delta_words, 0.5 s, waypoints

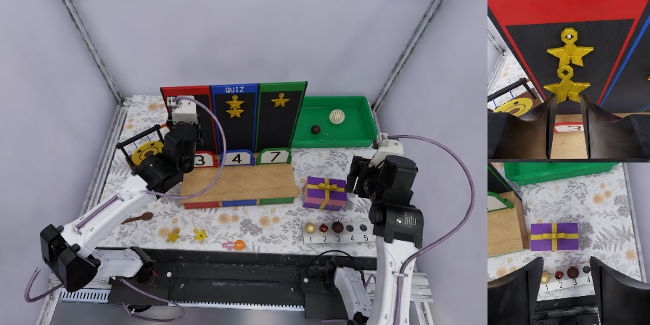R 325 695 362, 11 57 81, 99 0 -14, 58. L -157 662 522, -7 19 98, 100 5 6, 30. Camera 999, 0 86 51, 100 -1 0

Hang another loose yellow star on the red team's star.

R right 0 tipaway 0 open 1 L right 4 down 4 away 3 cw 1 tipleft 1 close 12
